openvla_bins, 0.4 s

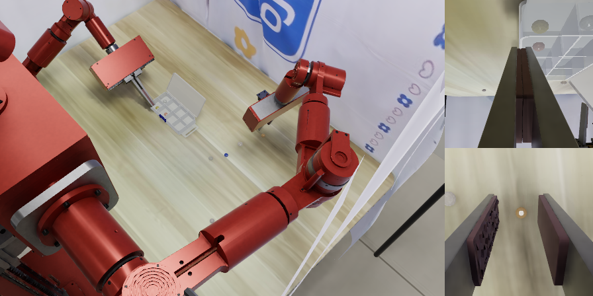R 111 -67 1158, -16 29 94, 82 -50 29, 25. L -204 -130 1227, 56 80 23, 73 -60 33, 0. Camera 1024, 0 -51 -86

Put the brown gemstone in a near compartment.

128 136 142 128 128 128 67 128 128 128 128 128 128 0
